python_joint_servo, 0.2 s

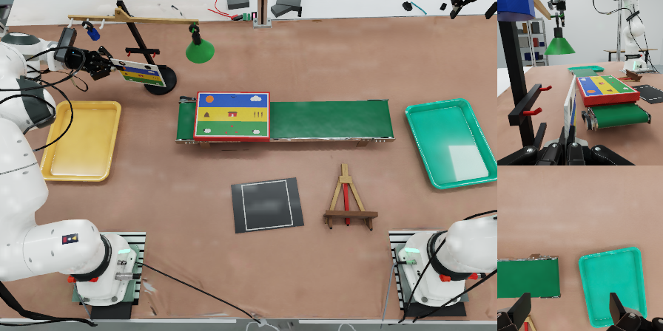R joints -5 7 3 -90 -1 94 1, 587 -542 409, -4 0 -100, -4 -100 0, 88. L joints 12 56 16 -74 -73 67 141, 631 507 182, -14 -98 -16, -99 15 -4, 4. Camera -39 29 1042, 32 3 -95, -1 -100 -3
right.servo_j([-0.084, 0.115, 0.057, -1.567, -0.013, 1.642, 0.025])
right.gripper.move(0.088)
left.servo_j([0.214, 0.981, 0.272, -1.287, -1.272, 1.169, 2.461])
left.gripper.move(0.004)

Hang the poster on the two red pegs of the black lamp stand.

left.servo_j([0.234, 1.045, 0.238, -1.239, -1.331, 1.165, 2.406])
left.gripper.move(0.000)
